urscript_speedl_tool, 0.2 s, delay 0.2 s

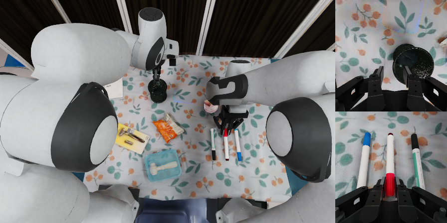R 251 862 222, -1 81 -59, -100 0 1, 15. L -57 751 459, -1 100 -1, -1 -1 -100, 36. Camera 890, -1 94 35, 100 2 0

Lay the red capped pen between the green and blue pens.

speedl(in_tool([0.001, 0.002, 0.000, 0.00, 0.00, 0.00]), a=5) # right
rq_move(243) # right
speedl(in_tool([-0.002, 0.002, 0.002, -0.01, -0.01, -0.01]), a=5) # left
rq_move(147) # left
